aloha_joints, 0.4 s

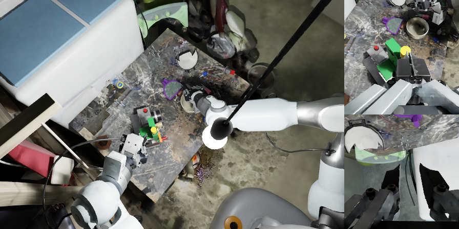R joints -98 -55 52 96 -17 -10 -44, 678 -403 186, 71 -40 -58, 54 84 8, 23. L joints 112 80 -80 -41 -97 27 70, 650 -82 378, 13 -73 -67, -98 -17 0, 0. Camera 483 17 1099, 17 -28 -94, -85 -53 0
[1.955, 1.402, -1.398, -0.719, -1.699, 0.479, 1.219, 0.00, -1.719, -0.959, 0.899, 1.669, -0.295, -0.183, -0.770, 0.25]

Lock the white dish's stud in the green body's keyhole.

[1.955, 1.402, -1.398, -0.719, -1.699, 0.479, 1.219, 0.00, -1.827, -0.979, 0.874, 1.537, -0.328, -0.175, -0.728, 0.25]
